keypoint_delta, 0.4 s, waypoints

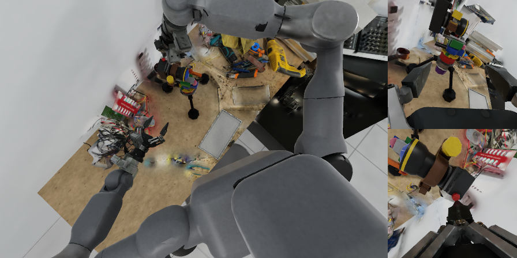R -117 753 377, -28 96 1, -88 -26 -39, 0. L -142 845 139, 50 13 86, 81 -44 -40, 87. Camera 1094, 0 99 12, 100 0 0

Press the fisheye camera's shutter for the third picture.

R499502490502500508502500508 L500500500504498498497502502
